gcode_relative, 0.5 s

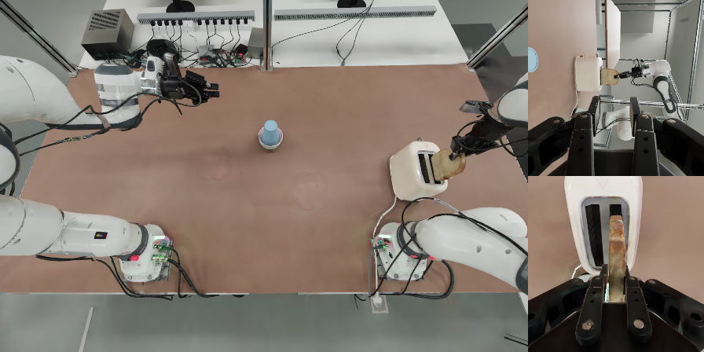R 265 -660 265, -25 2 -97, -9 -100 0, 18. L 477 192 369, 1 -99 -12, 1 -12 99, 29. Camera -52 19 932, 35 1 -94, 0 -100 -1

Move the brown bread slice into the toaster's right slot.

T1 G91 G1 X-0.3 Y-0.8 Z-5.5 A0.0 B0.0 C0.0 S17.4
T2 G91 G1 X0.0 Y0.0 Z0.0 A0.0 B0.0 C0.0 S29.8
